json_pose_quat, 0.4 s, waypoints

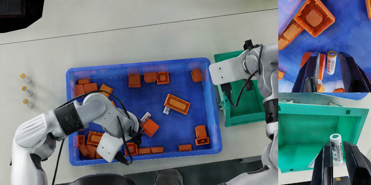R 332 -308 110, 25 1 -97, 95 19 25, 14. L 215 -43 29, 3 -23 -97, 71 69 -14, 25. Camera 75 -42 932, 26 -2 -97, -9 -100 0
{"right": {"position": [0.332, -0.308, 0.110], "rotation": [0.094, 0.632, 0.764, 0.085], "gripper": 0.014}, "left": {"position": [0.215, -0.043, 0.029], "rotation": [0.059, 0.378, 0.919, -0.101], "gripper": 0.025}}

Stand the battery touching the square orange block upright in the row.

{"right": {"rotation": [0.094, 0.632, 0.765, 0.085], "gripper": 0.000}, "left": {"position": [0.229, -0.056, 0.021], "rotation": [0.059, 0.376, 0.919, -0.102], "gripper": 0.024}}
